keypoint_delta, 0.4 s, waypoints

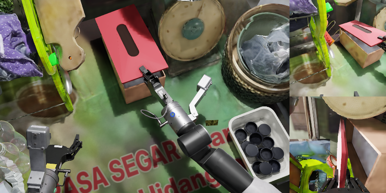R -4 938 471, -55 10 83, 6 99 -8, 15. L -219 916 261, 7 58 81, 100 0 -8, 69. Camera 1101, 0 92 39, 100 0 0

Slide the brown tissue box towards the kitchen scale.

R499508497502513500500484503 L500500500504500500495500500
